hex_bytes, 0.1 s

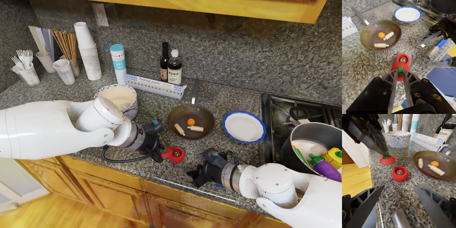R 71 610 354, -58 58 58, 71 1 70, 69. L -30 577 383, 49 83 28, 51 0 -86, 9. Camera 668, 0 72 69, 100 0 0

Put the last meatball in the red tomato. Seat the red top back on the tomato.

7F17FD7EC8208397E51AD80E81280D800800800FFF
